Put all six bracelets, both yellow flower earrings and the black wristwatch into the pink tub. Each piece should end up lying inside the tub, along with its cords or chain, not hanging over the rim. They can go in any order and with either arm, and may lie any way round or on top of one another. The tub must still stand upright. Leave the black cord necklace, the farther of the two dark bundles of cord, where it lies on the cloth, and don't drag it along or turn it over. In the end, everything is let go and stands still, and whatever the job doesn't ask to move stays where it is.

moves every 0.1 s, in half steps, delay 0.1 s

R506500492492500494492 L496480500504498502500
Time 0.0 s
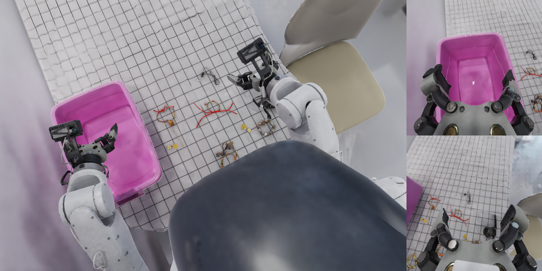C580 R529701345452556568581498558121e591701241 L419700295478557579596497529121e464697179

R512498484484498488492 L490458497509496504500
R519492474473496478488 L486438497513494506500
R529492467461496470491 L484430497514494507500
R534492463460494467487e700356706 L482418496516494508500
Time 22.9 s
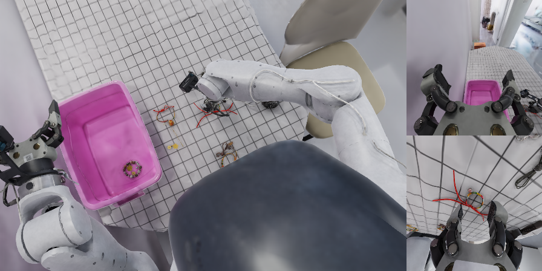C580 R508757330498600498559502581058e574659305 L407638291458513590591500542121e455696195

R498512499
R498506499
R498502499500500500495
R498502499500500500495
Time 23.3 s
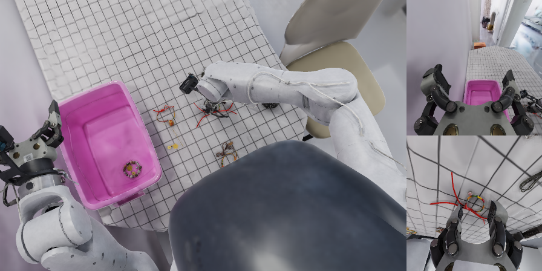C580 R508760329498600498559502581058e573660305 L407638291458513590591500542121e455696195

R498502499500500500493
R498502499500500500493
R500502500500500500493
R500502500500500500493
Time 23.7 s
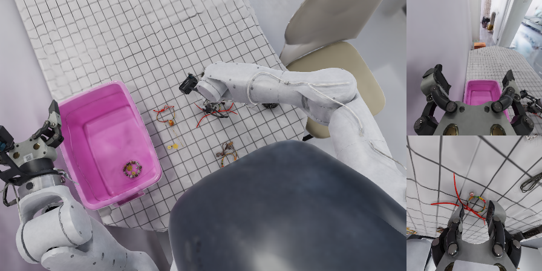C580 R507760329498600498559503581051e573660305 L407638291458513590591500542121e455696195

R500502500500500500493
R502502501500500500493
R503502499500500500493
R503502499498500499493
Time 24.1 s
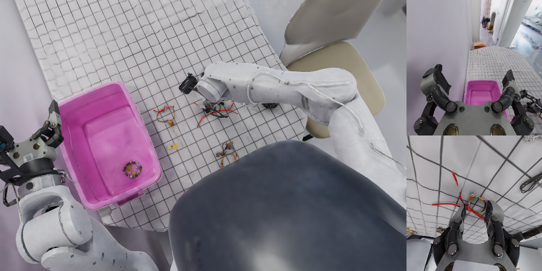C580 R507760329498600498559503581044e573660305 L407638291458513590591500542121e455696195

R503502499498500499493
R503502499501500498493
R503502499501500498495
R503502499500500500495
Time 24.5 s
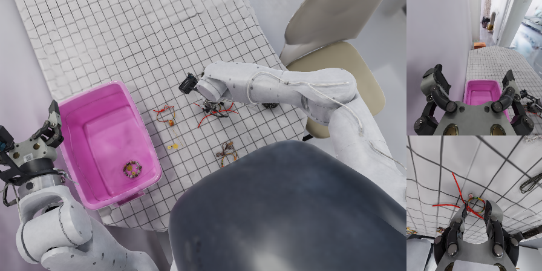C580 R507760329498600498559503581041e573660305 L407638291458513590591500542121e455696195

R503502499500500500506
hold
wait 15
R499488497
R497472496
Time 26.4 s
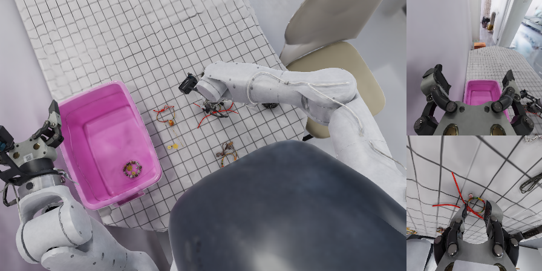C580 R507760329498600498559503581040e573660305 L407638291458513590591500542121e455696195

R479436488496498503500
R464408478495498506500
R441388467492496512500
R429384459491496514500
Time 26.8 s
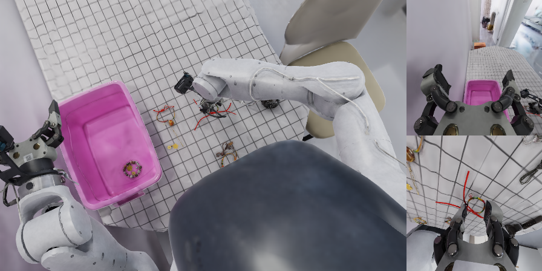C580 R503747325497600495558506581040e574655307 L407638291458513590591500542121e455696195

R421386453491496514500
R418390449491496514500
R412394444493496514500
R408398442493496514500
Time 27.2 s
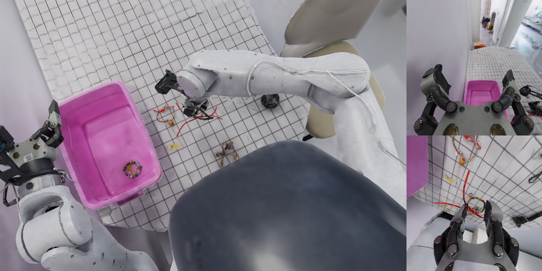C580 R489726315488599488556517581040e570648309 L407638291458513590591500542121e455696195

R401410434495498511500
R395418433497500510500
R388432428498502508500
R386442427498504508500
